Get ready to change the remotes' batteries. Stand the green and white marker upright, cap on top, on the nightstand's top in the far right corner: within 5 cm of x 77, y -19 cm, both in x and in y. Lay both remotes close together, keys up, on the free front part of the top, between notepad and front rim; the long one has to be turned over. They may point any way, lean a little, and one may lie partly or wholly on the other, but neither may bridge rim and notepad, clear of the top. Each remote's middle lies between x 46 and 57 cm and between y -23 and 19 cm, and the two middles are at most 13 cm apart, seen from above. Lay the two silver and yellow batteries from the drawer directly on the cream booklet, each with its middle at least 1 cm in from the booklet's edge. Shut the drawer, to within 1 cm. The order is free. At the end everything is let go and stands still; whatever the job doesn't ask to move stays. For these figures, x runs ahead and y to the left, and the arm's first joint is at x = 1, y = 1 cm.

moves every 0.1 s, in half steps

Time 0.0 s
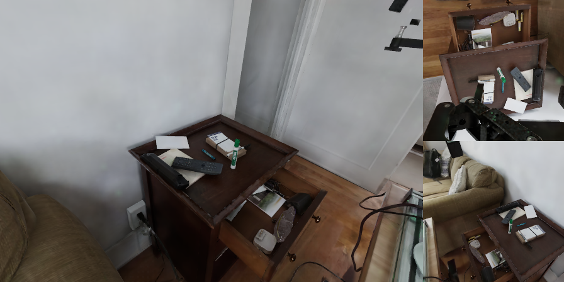C532 R583494366476597500424481438088e652442260

R472544514503502499500
R445588526504502495500
R418628539506504494494
R402648542505504491494
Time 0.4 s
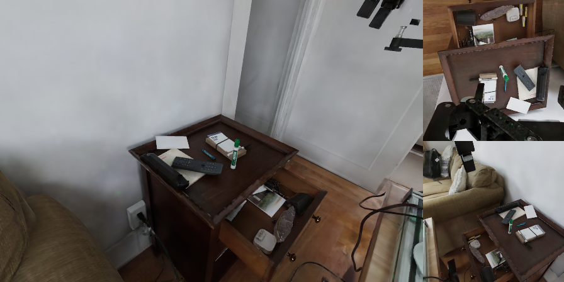C532 R578502368477597502423483438087e650441262

R397654545505506491491
R397652545504506493500
R399650545506506494494
R399648547506506494500
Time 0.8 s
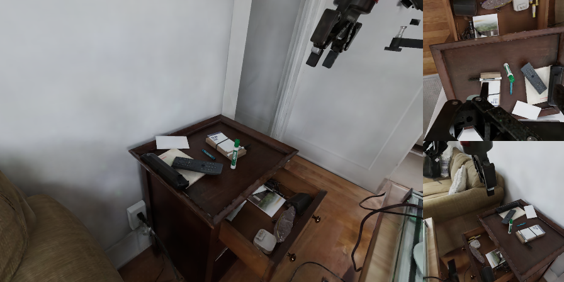C532 R563527376482598506422490439076e639432276

R399648547506506494494
R396650548504506493500
R396652548504508493494
R395652552504508493500
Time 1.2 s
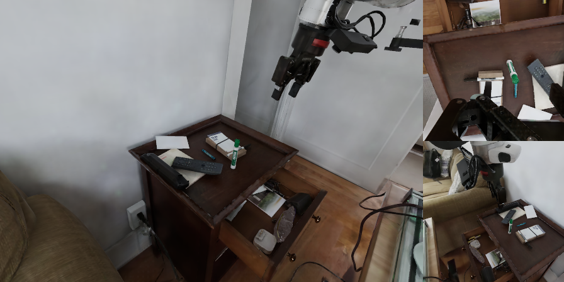C532 R550549381486598510420495440070e622428294

R394648554504508495494
R396646555504506495500
R407640552504506495495
R419634549506504496500
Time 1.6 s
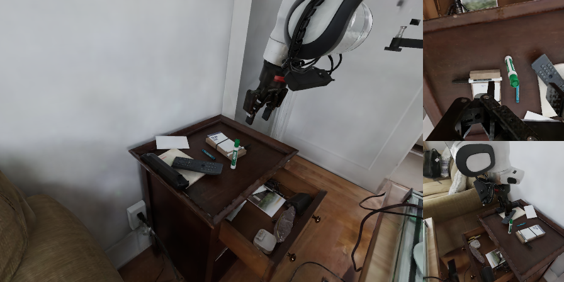C532 R537570387489599512418498442065e602431312

R438622543505502497500
R452612539
R467574529
R476540522
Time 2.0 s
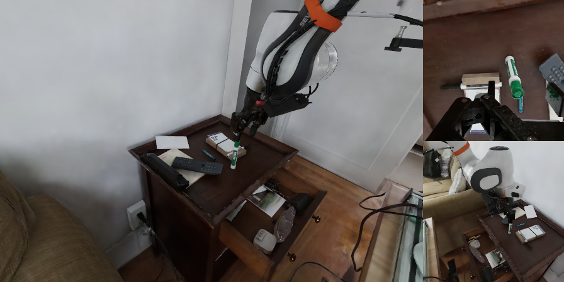C532 R532586390491599513418500442064e590439323

R482512515
R484494510
R487490506
R491492503
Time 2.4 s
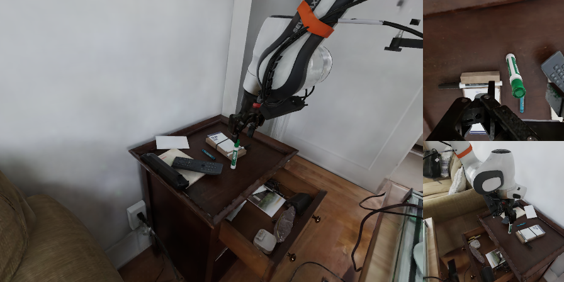C532 R531587392490599514418500442064e588440325

R493492502
R494494500
R494494500
R494494500
R494494500
R494494500
R493494502
R496494501
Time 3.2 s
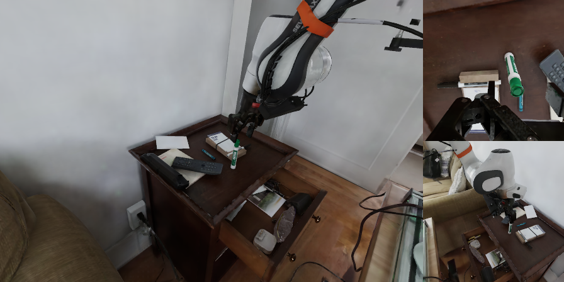C532 R530587392490599514418500443064e588440325

R497494501
R499496502
R499496502
R499496502
R499496502
R501496503
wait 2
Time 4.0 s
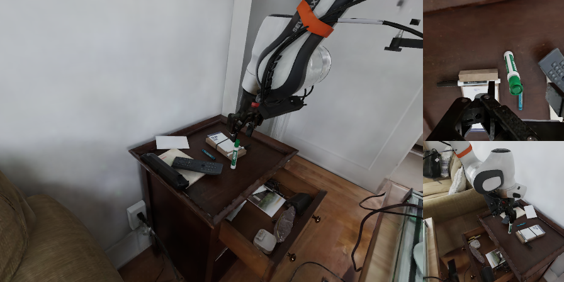C532 R530586392490598514418500443064e588441325

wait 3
R499520504
R498544508
R494568511
R493588515
R490596518
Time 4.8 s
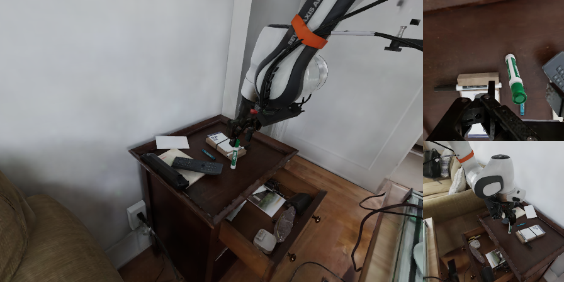C532 R530593392490598515418500443064e585444328

R488594519
R486578517
R489560515
R490538511498502499460
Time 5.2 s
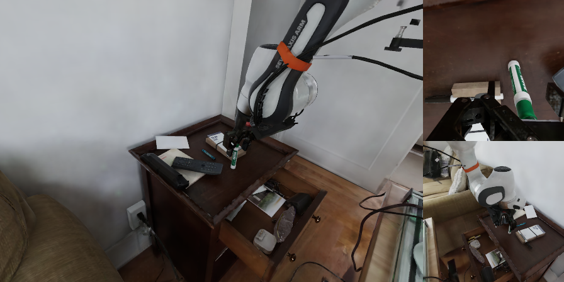C532 R529602394490598514418500443063e579450334

R493522508500502500460
R494512506500502500460
R497510503500500500460
R497510501500500500460
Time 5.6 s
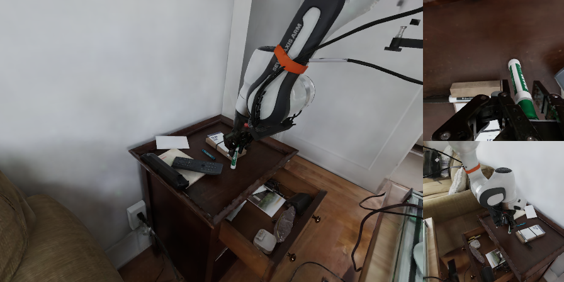C532 R528603395490598515418500443029e579451335

R499512502498500499466
R499512502498500499476
R500512500498500499482
R500512500498500499482
R500512500498500499482
R500512500
R500512500
R500512500
R500512500
R500512500
R500472500
R500434500
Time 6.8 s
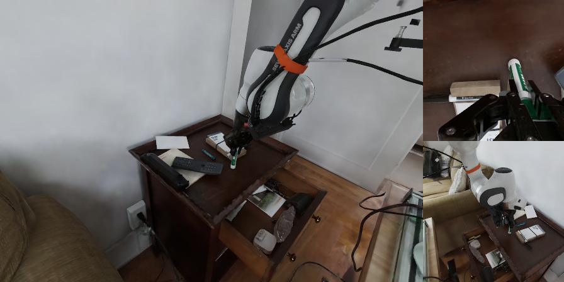C532 R528603395490598515418500443018e579450334

R499404508
R502378513
R504390552498502499490
R507416588499504497490
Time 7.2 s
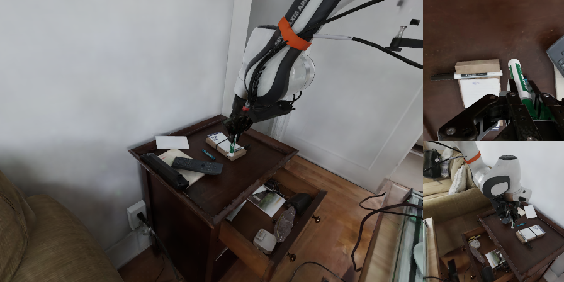C532 R525590400489598515417500444018e583446331

R507450626
R503478652497506497490
R494498666497506497490
R486510674496504499490
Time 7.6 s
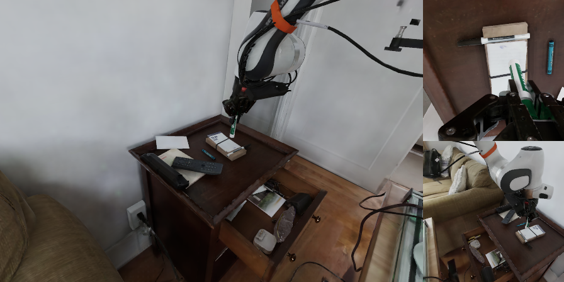C532 R527585421490598516415500447018e585449337

R479516676496504499490
R474516677
R470518669496502499490
R471520661498502499490
